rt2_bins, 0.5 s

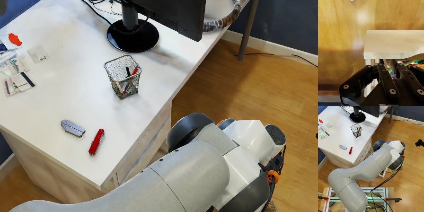R 522 -354 -265, 9 20 -98, -90 43 1, 21. Camera -94 -152 900, 62 6 -78, 10 -99 0

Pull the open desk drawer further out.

0 132 145 135 128 128 131 190
